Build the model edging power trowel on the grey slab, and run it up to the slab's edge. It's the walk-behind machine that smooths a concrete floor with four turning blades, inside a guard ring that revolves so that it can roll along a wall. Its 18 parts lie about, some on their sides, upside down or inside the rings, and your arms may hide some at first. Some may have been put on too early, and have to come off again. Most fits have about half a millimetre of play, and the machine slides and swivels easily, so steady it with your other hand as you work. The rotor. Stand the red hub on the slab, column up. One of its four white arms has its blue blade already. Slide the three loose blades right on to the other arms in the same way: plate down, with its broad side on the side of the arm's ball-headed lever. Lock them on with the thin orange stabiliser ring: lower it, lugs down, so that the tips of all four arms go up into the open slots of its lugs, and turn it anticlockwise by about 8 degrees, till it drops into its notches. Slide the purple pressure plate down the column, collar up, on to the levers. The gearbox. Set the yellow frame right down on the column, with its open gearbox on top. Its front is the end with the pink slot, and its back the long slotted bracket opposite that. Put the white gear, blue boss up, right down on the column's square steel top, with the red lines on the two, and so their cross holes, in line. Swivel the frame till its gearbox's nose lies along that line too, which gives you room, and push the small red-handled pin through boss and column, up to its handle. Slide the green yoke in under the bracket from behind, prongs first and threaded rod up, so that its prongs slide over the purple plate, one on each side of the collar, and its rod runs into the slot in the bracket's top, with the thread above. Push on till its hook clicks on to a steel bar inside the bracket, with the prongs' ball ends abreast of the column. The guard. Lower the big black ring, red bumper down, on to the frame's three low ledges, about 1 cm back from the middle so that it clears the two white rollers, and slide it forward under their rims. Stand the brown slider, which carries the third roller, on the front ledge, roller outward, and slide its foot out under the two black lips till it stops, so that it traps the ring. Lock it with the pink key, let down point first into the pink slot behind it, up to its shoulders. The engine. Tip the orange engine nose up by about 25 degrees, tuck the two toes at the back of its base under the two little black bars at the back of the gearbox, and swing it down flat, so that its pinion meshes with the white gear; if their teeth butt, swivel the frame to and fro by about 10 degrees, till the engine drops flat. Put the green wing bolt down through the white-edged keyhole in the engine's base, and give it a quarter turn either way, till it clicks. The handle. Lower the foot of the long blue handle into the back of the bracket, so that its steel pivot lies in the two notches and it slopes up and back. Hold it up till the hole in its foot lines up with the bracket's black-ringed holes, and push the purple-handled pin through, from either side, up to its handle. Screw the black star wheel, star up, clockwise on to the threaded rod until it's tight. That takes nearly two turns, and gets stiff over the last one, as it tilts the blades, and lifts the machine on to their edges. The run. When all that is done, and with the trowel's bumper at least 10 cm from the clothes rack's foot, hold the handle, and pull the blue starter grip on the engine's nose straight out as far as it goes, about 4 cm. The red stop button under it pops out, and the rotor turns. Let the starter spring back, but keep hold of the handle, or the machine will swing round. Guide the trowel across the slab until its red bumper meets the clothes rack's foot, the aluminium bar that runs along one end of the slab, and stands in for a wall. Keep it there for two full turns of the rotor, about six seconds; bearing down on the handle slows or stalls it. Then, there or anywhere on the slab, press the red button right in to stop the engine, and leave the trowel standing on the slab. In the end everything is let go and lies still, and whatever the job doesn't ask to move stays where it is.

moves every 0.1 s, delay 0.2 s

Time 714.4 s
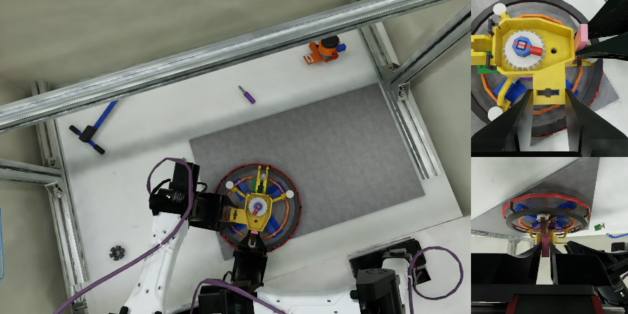C579 R512714241510587549402499521017 L498715254545589493482501402037

R501502498500497500490
R501503498500495500490
R502504498500494500490
R502502498500495500490
R501498498500496501490
R499495499500497503490
R500494499500497503490
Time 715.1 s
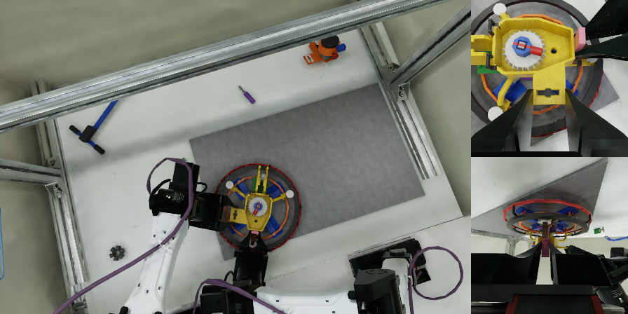C579 R513717240510587549402502518017 L498715254545589493482501402037

R500494499500498503490
R501493499500498502490
R500492499500498503490
R500493499
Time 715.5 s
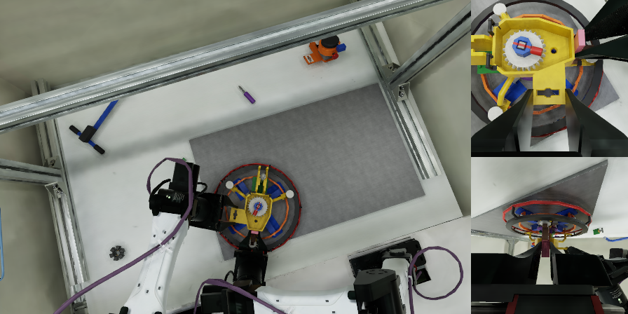C579 R512717240510587549402502517017 L498715254545589493482501402037

R500496500
hold
R499502501
R500503501
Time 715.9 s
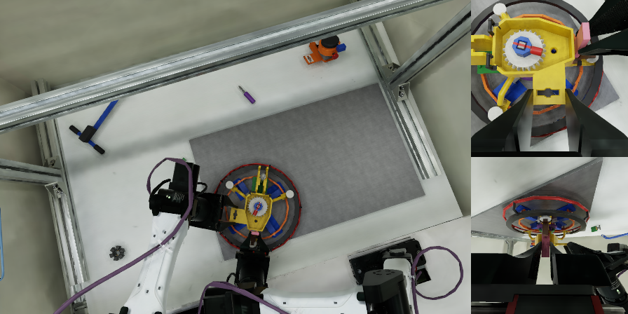C579 R512715240506587549401498515017 L498715254545589493482501402037

R500502501
R500502501
R500502501
R501502501
R501502501
R501503501
R500502501
R500503501
R500502500
R501503500
R500502500
R501502500
R500502500
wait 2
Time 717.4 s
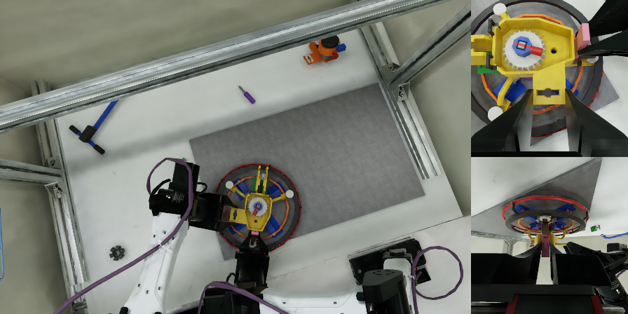C579 R512715240506587549401498515017 L498715254545589493482501402037

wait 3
R500499501501501500490
R500498502
R501498503
R501497504501502500490
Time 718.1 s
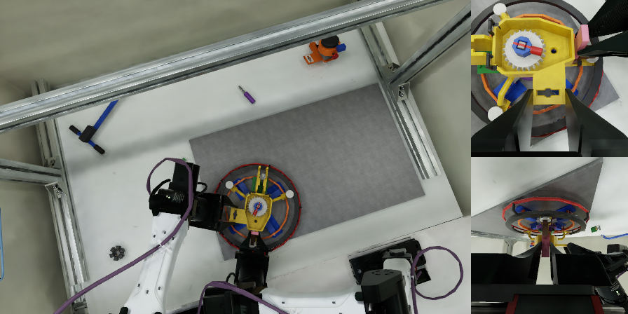C579 R512716240507587549401499515017 L498715254545589493482501402037

R501497503
R501497502
R500497502
R500497502
R500497502
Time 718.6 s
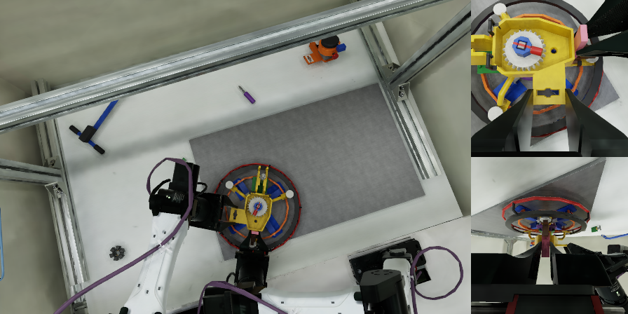C579 R512716240507586550401500515017 L498715254545589493482501402037

R500497502
R500498501
hold
hold
